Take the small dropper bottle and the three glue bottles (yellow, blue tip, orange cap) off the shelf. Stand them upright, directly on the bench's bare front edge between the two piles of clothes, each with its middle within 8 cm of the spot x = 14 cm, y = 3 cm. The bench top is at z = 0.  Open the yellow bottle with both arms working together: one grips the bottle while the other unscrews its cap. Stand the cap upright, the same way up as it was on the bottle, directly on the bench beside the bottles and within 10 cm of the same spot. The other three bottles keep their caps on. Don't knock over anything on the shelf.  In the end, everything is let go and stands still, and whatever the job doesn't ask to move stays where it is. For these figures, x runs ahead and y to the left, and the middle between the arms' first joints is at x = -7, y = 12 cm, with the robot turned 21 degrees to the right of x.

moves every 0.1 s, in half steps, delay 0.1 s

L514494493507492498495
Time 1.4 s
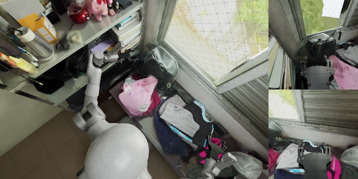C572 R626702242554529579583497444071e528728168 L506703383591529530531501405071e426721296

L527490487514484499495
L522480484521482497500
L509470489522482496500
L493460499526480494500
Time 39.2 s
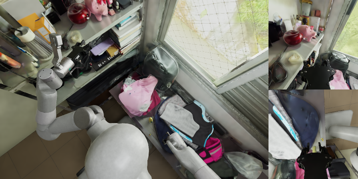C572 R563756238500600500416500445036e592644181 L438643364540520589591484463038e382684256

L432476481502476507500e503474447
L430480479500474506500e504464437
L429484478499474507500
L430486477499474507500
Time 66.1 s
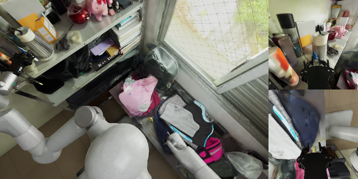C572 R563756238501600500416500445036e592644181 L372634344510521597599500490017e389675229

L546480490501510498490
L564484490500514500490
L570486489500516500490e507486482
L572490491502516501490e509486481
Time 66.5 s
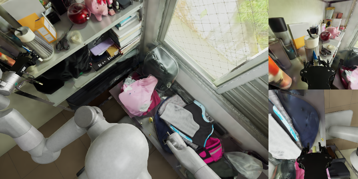C572 R563756238501600500416500445036e592644181 L382631343518521596598499482017e389674229

L569496494500516503490
L572500496500518500490
L574500498500518500490
L575500499502518501490e501496496
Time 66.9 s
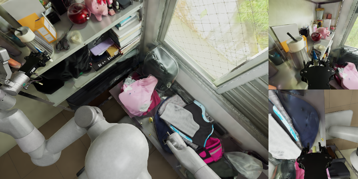C572 R563756238501600500416500445036e592644181 L398632342531521593595499468017e390673227

L574504503502518501490e500496497
L569514506499518502490
L570514508500518500490
L572514512500520500490
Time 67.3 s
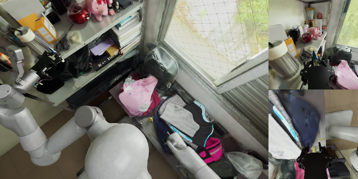C572 R563756238501600500416500445036e592644181 L413633342543521588590499456017e390674228

L572518515502520501490
L571520516502520501490
L569522515500520500490
L569524515500520500490
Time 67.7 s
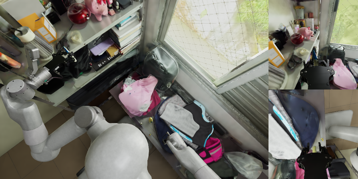C572 R563756238501600500416500445036e592644181 L427638346554521581583500444017e387676233

L566524515500518500490
L565526514500518500490
L566528515500518500490
L563530515500518500490
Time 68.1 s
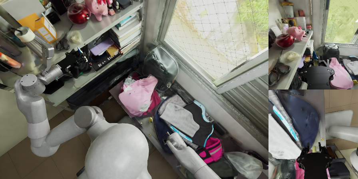C572 R563756238501600500416500445036e592644181 L439643348563522574576499435017e385677238

L563532512500518500490
L565534511498518499490
L565534511498518499490e492524546
L562536508500518500490e495528546
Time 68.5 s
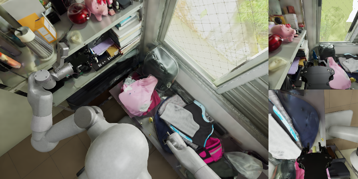C572 R563756238501600500416500445036e592644181 L451650351572522566568499427017e383679245

L563536507501518498490
L563538504500518497490
L562542501500518497490
L560544501500516497490
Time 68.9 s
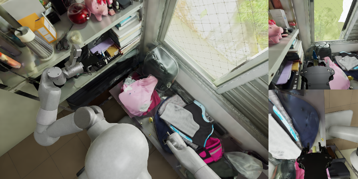C572 R563756238501600500416500445036e592644181 L465659352580521556557498418017e382683253

L559542499498516499490
L558544494498516499490
L558546492500516497490
L553546490500516497490
